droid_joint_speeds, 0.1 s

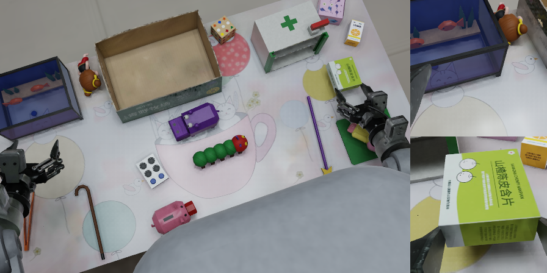R joints -86 64 34 66 28 16 -11, 365 -459 56, 86 -3 -50, -4 -100 0, 67. L joints 90 -64 -42 -107 -16 22 23, 418 322 232, 77 -24 -59, -29 -96 1, 88. Camera 99 33 1221, 21 -7 -97, -31 -95 0

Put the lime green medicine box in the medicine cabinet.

[0.00, 0.00, 0.00, -0.02, 0.00, 0.01, -0.01, 0.70, 0.00, 0.00, 0.00, 0.00, 0.00, 0.00, 0.00, 0.00]
